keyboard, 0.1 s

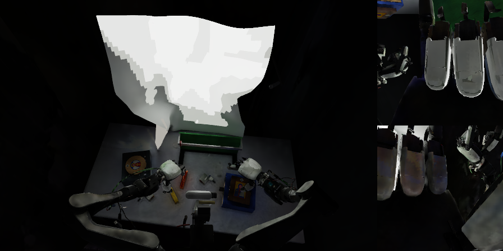R 222 1099 427, -72 67 -17, 49 32 -81, 96, tips 38 133 71, 41 7 80, 26 76 7, 41 75 -8, 54 72 -21. L -84 1150 428, 58 74 -34, 58 -9 81, 84, tips 41 -125 71, 40 -15 76, 25 -71 7, 30 -78 -18, 50 -69 -22. Camera 1288, -1 83 56, 100 2 0

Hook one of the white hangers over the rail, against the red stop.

R> d6 s5 L> d3 f3 s2 e2 x43 thumb 1 6 -1 index 1 -6 -1
